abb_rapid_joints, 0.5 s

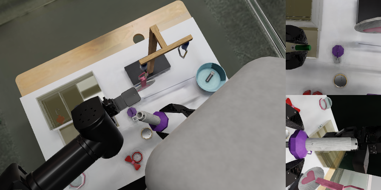R joints 43 -20 17 -112 13 -5 26, 192 -13 166, 51 72 -47, 81 -58 0, 66. L joints -32 37 -79 -112 -14 75 -47, 281 135 85, 0 -5 -100, -100 -6 0, 13. Camera 157 65 1023, 16 -8 -98, -44 -90 0
T_ROB_R: MoveAbsJ [43.1,-19.9,17.4,-111.9,13.0,-4.8,25.6], vmax, fine, tool0;
T_ROB_R: g_MoveTo 65.9;
T_ROB_L: MoveAbsJ [-31.5,37.4,-78.8,-111.9,-14.1,74.9,-47.2], vmax, fine, tool0;
T_ROB_L: g_MoveTo 13.4;

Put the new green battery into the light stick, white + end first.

T_ROB_R: MoveAbsJ [42.4,-18.0,19.7,-103.0,5.4,-14.4,19.2], vmax, fine, tool0;
T_ROB_R: g_MoveTo 24.5;
T_ROB_L: MoveAbsJ [-26.2,44.9,-67.4,-126.2,-11.0,71.5,-49.1], vmax, fine, tool0;
T_ROB_L: g_MoveTo 0.0;
